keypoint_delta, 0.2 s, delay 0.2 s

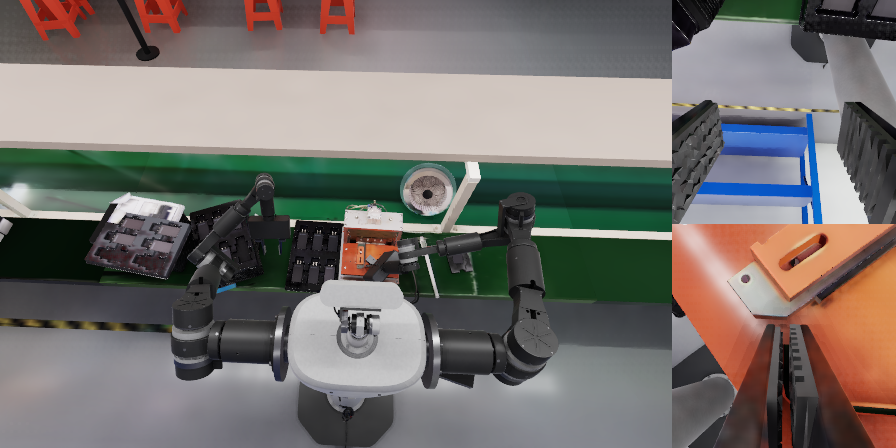R 121 1314 549, -40 85 34, 66 1 75, 3. L -247 1214 578, 0 86 -50, 100 0 1, 53. Camera 1445, -1 87 50, 100 1 0

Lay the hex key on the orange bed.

R500500500493500491507500509 L500500500495500500504500500
